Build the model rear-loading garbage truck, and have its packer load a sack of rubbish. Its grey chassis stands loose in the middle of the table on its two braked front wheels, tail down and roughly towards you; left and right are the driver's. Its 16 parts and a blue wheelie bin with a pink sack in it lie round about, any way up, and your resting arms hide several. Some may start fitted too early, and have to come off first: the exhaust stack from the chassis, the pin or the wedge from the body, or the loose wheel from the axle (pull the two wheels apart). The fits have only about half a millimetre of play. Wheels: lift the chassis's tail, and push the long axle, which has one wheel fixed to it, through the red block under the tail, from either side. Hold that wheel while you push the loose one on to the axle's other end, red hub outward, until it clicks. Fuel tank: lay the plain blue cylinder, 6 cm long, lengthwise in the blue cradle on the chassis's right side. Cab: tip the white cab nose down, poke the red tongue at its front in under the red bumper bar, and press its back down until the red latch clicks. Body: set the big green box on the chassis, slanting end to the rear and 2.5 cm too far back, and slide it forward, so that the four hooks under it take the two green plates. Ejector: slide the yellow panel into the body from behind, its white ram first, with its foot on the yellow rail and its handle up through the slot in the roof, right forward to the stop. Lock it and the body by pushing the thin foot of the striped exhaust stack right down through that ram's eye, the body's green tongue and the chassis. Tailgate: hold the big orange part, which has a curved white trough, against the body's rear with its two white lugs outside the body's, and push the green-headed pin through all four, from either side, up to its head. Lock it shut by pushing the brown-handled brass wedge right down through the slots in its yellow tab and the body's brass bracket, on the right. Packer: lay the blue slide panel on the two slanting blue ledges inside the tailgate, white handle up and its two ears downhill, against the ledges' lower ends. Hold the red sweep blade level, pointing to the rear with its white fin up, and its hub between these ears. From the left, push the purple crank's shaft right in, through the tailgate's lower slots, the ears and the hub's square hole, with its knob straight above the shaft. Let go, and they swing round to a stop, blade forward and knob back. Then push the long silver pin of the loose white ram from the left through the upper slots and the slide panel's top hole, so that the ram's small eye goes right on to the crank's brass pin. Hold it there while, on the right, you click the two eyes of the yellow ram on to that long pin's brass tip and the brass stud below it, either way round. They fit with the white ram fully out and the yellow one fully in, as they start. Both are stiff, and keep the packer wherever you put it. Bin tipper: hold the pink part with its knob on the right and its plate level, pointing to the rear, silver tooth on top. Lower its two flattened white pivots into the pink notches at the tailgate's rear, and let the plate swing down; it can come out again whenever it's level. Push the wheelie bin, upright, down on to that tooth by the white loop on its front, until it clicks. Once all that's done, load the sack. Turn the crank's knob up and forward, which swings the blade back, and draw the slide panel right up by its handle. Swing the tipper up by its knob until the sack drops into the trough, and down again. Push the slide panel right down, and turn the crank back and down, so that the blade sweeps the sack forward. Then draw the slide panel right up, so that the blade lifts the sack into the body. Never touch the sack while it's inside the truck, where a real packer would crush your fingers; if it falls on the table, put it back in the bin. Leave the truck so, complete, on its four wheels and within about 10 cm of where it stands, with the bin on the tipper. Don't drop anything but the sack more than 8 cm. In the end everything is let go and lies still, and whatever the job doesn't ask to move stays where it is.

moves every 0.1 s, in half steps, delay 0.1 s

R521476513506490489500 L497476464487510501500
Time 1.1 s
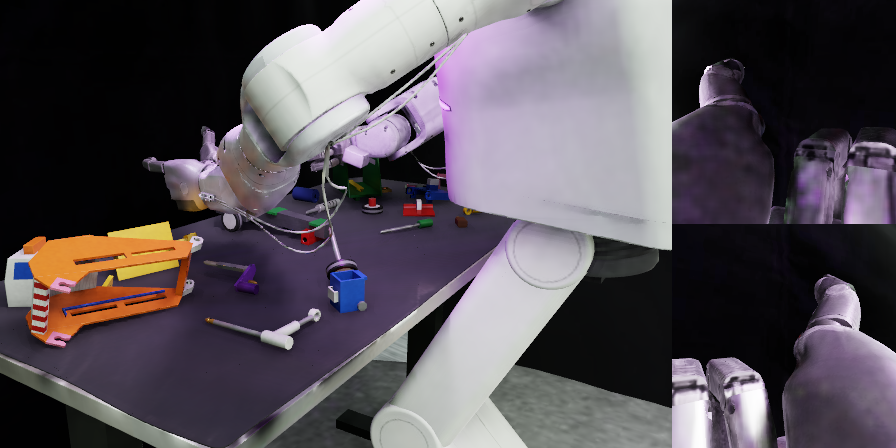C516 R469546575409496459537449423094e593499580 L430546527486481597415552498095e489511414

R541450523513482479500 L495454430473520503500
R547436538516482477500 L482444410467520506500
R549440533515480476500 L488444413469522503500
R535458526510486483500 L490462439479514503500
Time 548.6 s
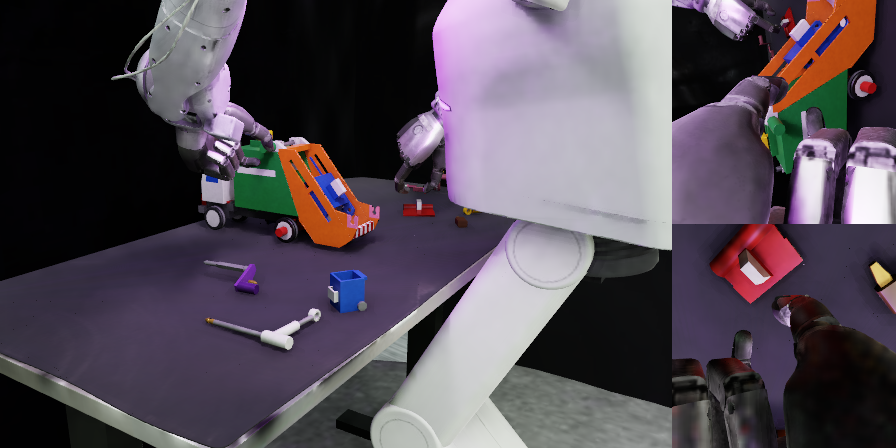C516 R540573575500593536600500500029e609462587 L467543499578544545438567541027e481463406

R504502505500504500500
R504502505
R505502507e521514502
R505502507500504500500e521516502
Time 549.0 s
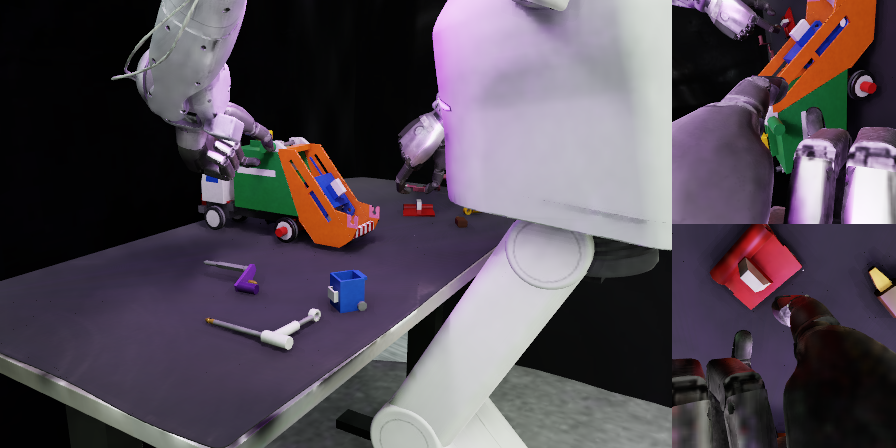C516 R541573576501593536600500498029e611463587 L467543499578544545438567541027e481463406

R507504506
R504502505
R504502505500504500500
R504502505
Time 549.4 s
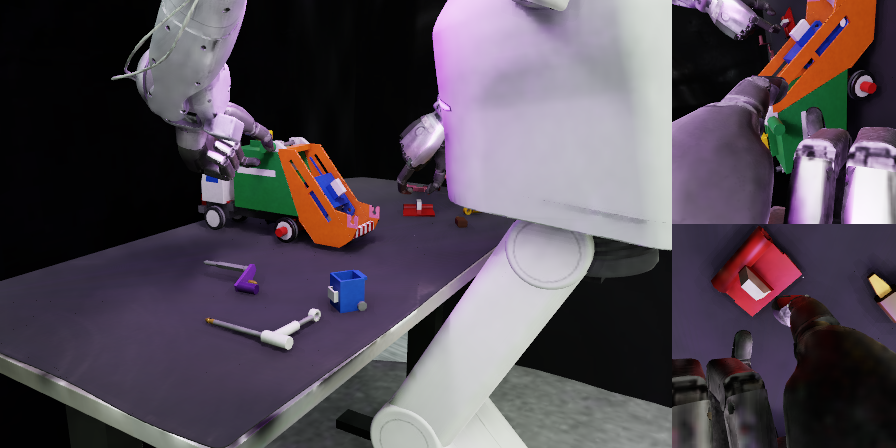C516 R542574577502593536600500495029e613464587 L467543499578544545438567541027e481463406

R504502505
R502502504
Re509508500
Re509508500
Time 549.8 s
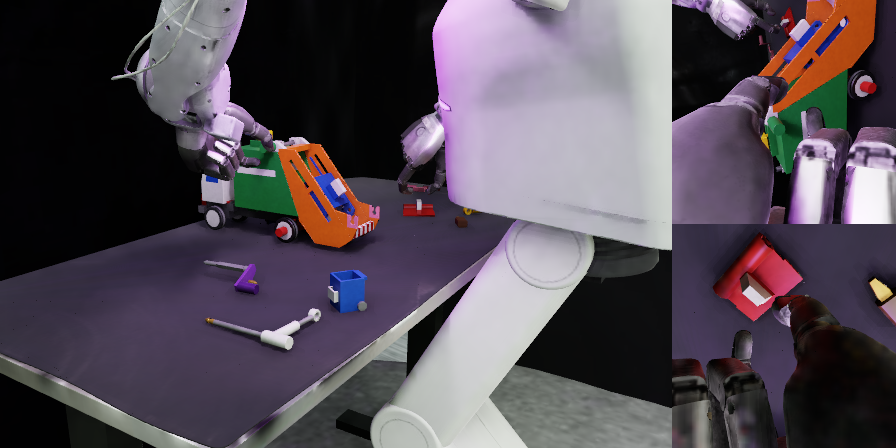C516 R542574578502593536600500495029e614465587 L467543499578544545438567541027e481463406

hold
hold
hold
hold
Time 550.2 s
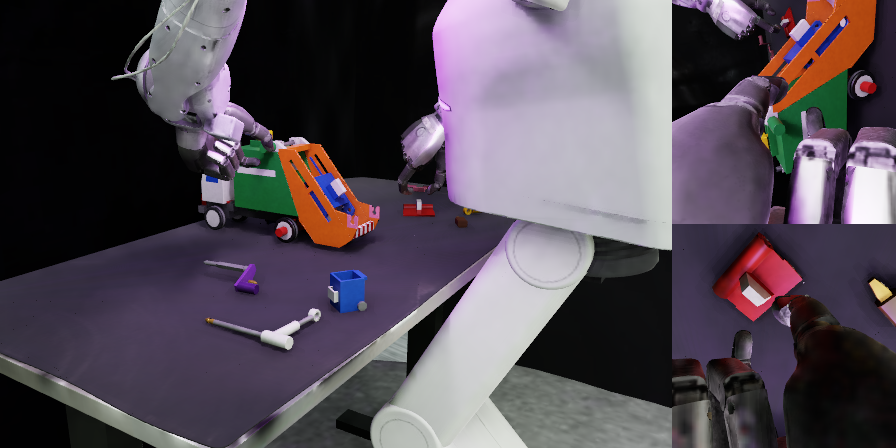C516 R542574578502593536600500495029e614466587 L467543499578544545438567541027e481463406

R501502502
R501506502
R501506502
R499506503
R498506501
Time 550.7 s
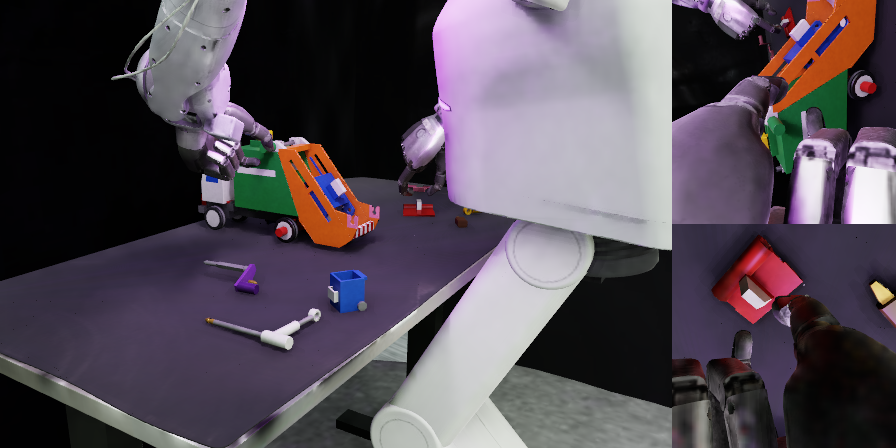C516 R543575578502593536600500494029e614466587 L467543499578544545438567541027e481463406

R498506501500502500500
R499506503
R501508502e504510500
R501508502e507512501
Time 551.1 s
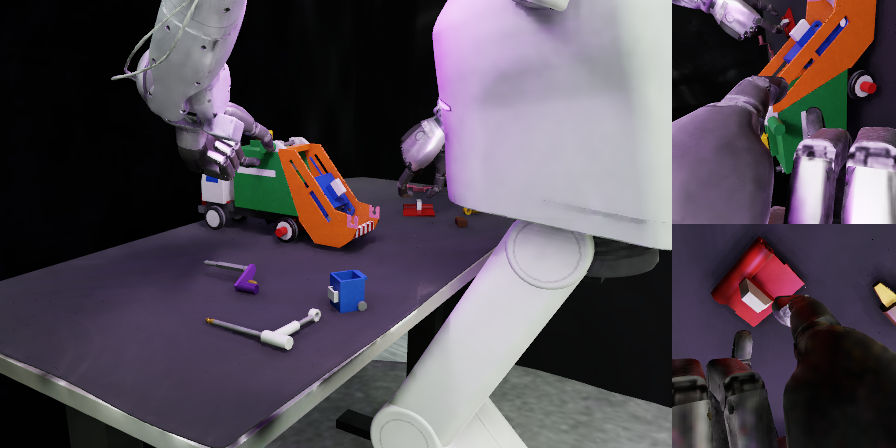C516 R542576578502593536600500494029e613467587 L467543499578544545438567541027e481463406

R502508504
R501506502
R501506502
R499506503
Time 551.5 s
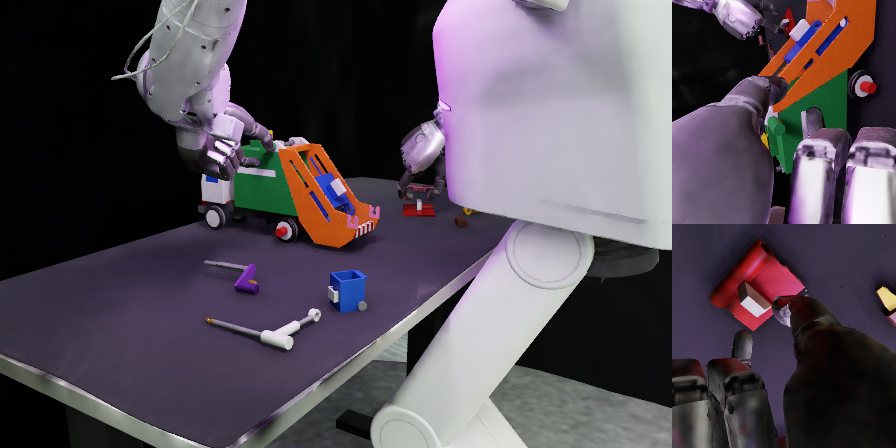C516 R543578579503593536600500493029e613468587 L467543499578544545438567541027e481463406

R499506503
R499506503
R499506503
R501506502
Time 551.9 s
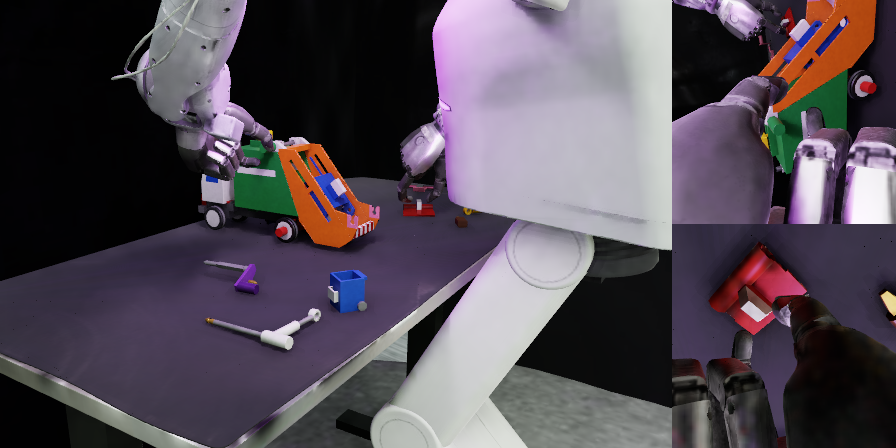C516 R542579580503593536600500493030e612469588 L467543499578544545438567541027e481463406

R501506502
R499508503
R499506503
R501506502
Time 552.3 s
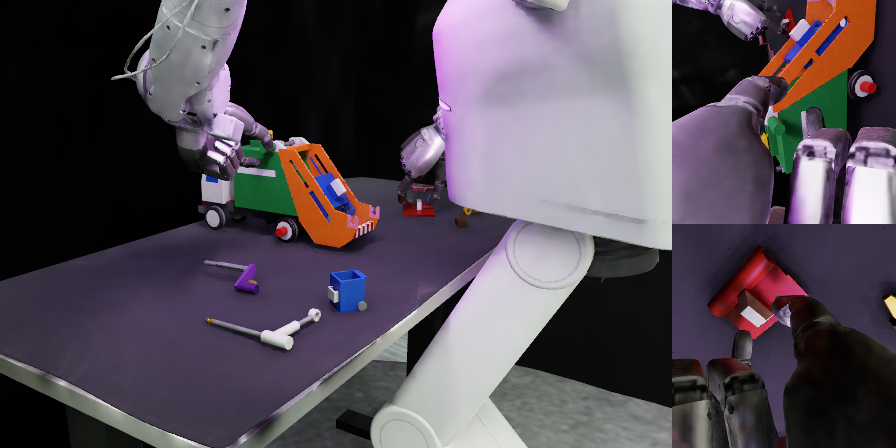C516 R543580580503593536600500493030e612470588 L467543499578544545438567541027e481463406

R499506503
R499506503e504510500
R501504502e507510501
R503506503
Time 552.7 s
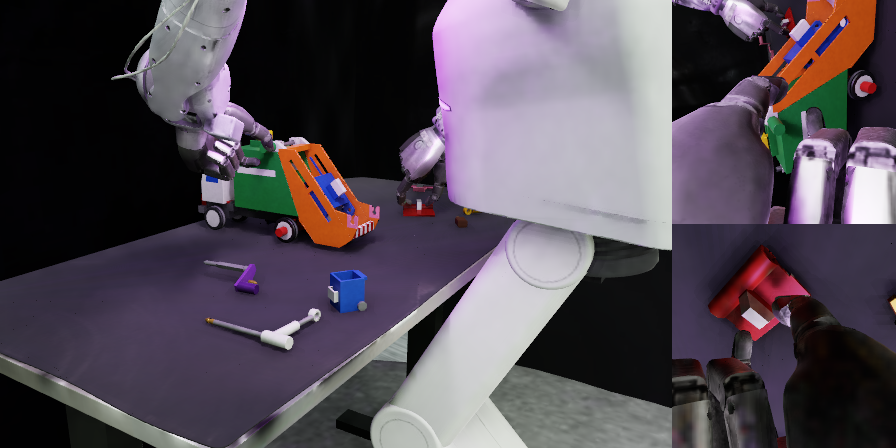C516 R542581580502593536600500494030e612471588 L467543499578544545438567541027e481463406

R499508503
R501508502
R500504500
hold
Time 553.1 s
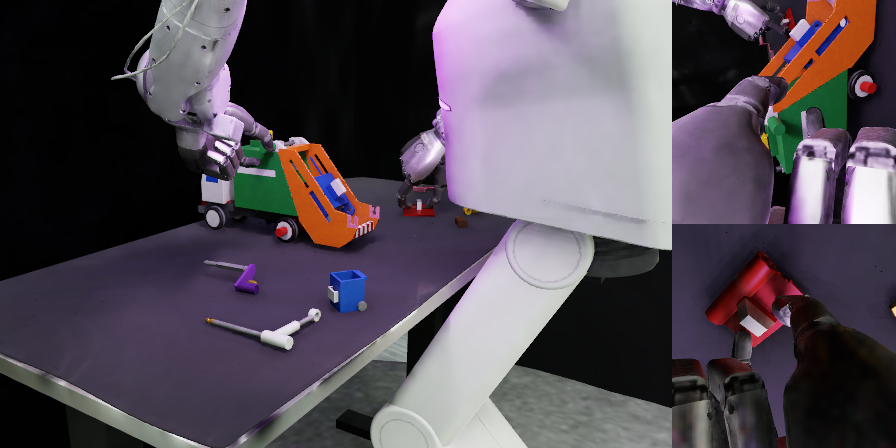C516 R543583581502593536600500494030e611471588 L467543499578544545438567541027e481463406

hold
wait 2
R500500500499500498469
R500500500499500498469
R501500502500500500494
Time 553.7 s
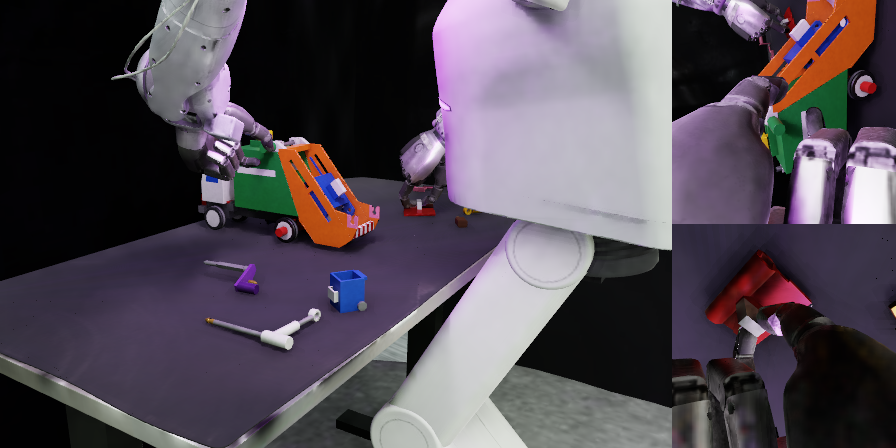C516 R542583581503593536600499494007e611471588 L467543499578544545438567541027e481463406

R501500502500500500495
R500500500500500500495
R500500500500500500495
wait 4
R500488500 L500506491493492503500
R500476500 L499514483486484504500
R500470500 L498516481486482504500
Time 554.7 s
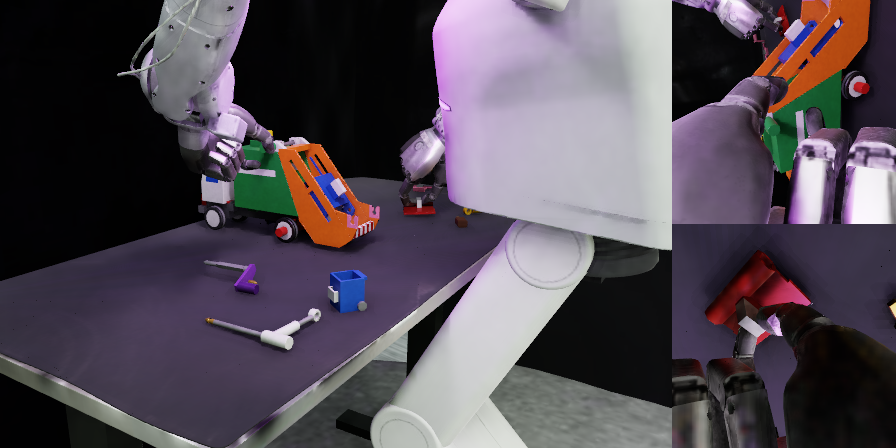C516 R542580581503593535600499494007e613470588 L467545497574548547435568533027e482462404

R500480500 L498510486491488504500
R493482499496502500495 L499508487491490504500
R487480495488504499495 L499510487488488503500
R482476495488506499495 L499512487490488502500
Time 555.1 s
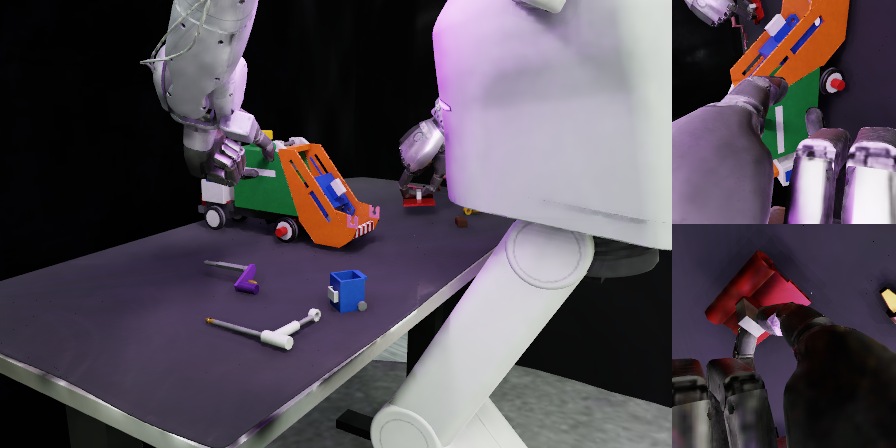C516 R541576580504595531600498492007e615468587 L467547494568554550430569521027e483461401

R482476495488508499495 L500512485491488504500
R488484497491504500495 L500508489493492503500
R485488496490504498495 L500508489490490502500
R479486492486508498495 L500512485486486504500
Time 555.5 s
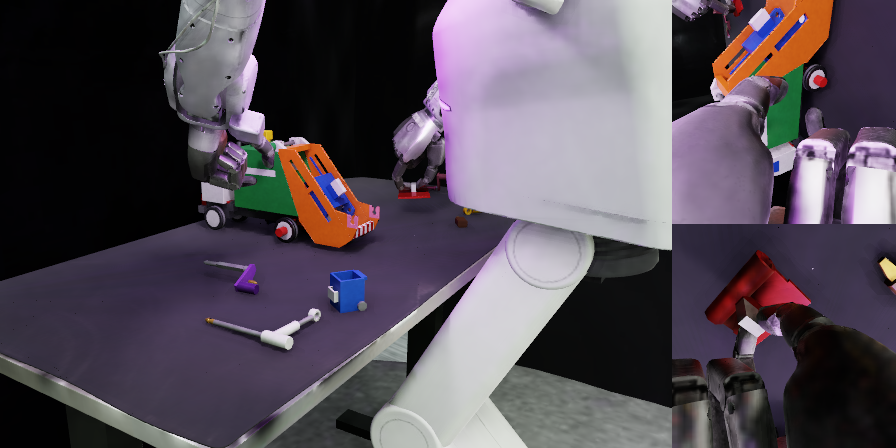C516 R538572579507597523599496488007e615467587 L467550491563559551428568511027e484460399

R477484493483508497495 L499514483487486506500
R480486494486508498495 L498512486489488505500
R479486492486508498495 L498512486488486503500
R478486490483508497495 L500514485488486503500
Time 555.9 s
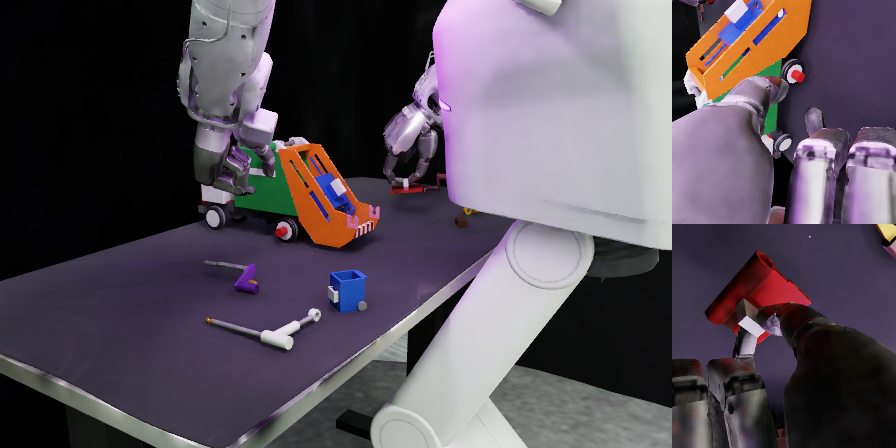C516 R534569577510599511598492482007e613466587 L467553488556566551425566497027e485459398

R476486491483508497495 L502514484488486503500
R479486492486508498495 L500512485489486505500
R480486494486508498495 L498512486489486505500e500474520
R479486492484508498495 L499514483486486504500e498468529
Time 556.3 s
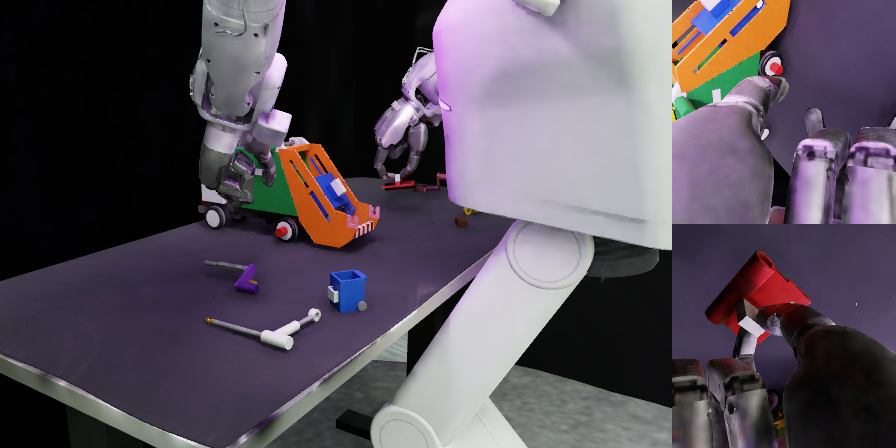C516 R529566576512599499597488477007e610466587 L467556484548571551425563483027e485457398

R478486490483508497495 L500512485487488506500
R481488491485508496495 L500512485489488505500
R479486492486506498495 L500514485488486503500e498474534
R479486492484508498495 L500514485486486504500e498466545
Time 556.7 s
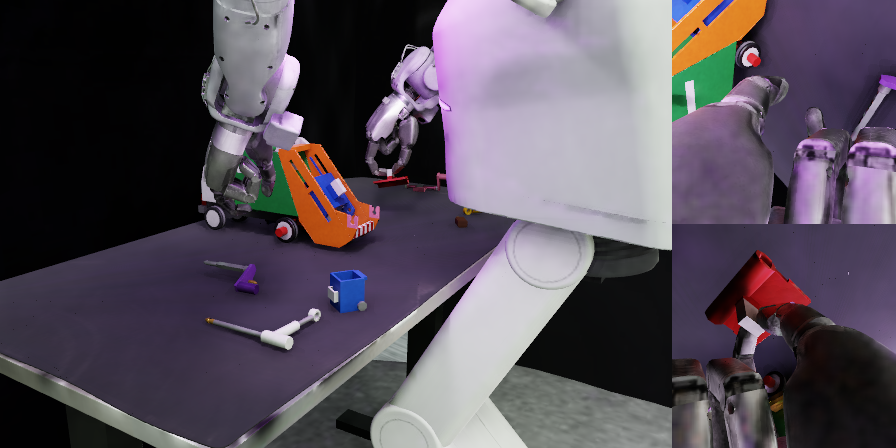C516 R524563574514598486595483473007e607466587 L467559480541577548425559469027e485453403

R478486490484508498495 L498512486487488506500
R481486491486508498495 L500512485488488503500
R479486492485508496495 L502514484486486504500e500478544
R479486492483508497495 L500516485486486504500e500472555
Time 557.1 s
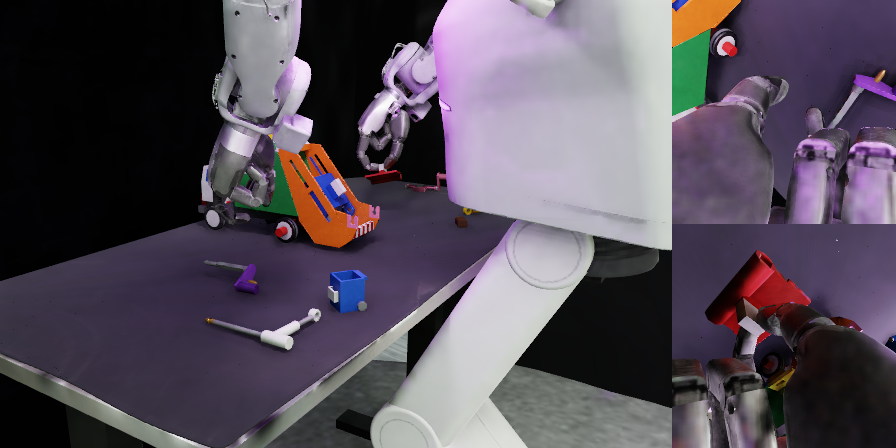C516 R520560572515595474592477469007e604466587 L467562477534583544427553456027e484449410

R478486490484508498495 L498514486487488506500
R479488492486506498495 L500512485489488505500
R479488492483506497495 L502514484488486503500e502486545
R478486490483508497495 L500514485486486504500e504482557
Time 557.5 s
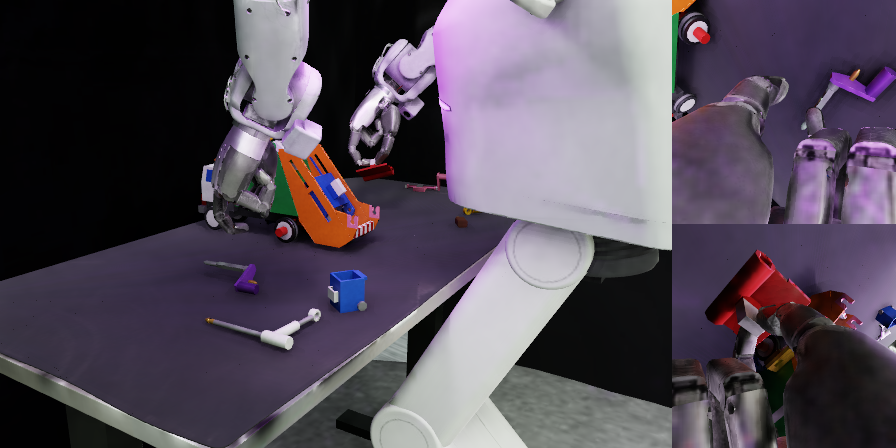C516 R515557570515591461590472467007e601467587 L467565474527588540431546444027e484446418

R478486490483508497495 L499514483485488506500
R481486491486508498495 L502514484488488503500
R481486491486508498495 L502514486488488503500e504494549
R479486492484508498495 L500514485486486504500e507492560
